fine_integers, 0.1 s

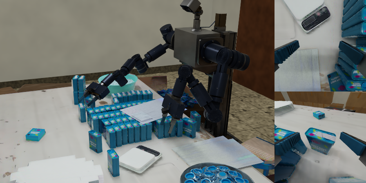R 726 -116 114, 81 35 -47, 40 -92 0, 91. L 397 420 134, 30 0 -95, -2 -100 0, 91. Camera 1040 1739 864, -32 -88 -34, -94 34 0
72619,-11644,11368,-24762,-5142,-14903,9114,39680,41975,13364,31037,-327,4754,9147

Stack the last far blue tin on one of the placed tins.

72729,-11568,11177,-24770,-5180,-14918,9200,39681,41966,13362,31028,-339,4765,9139
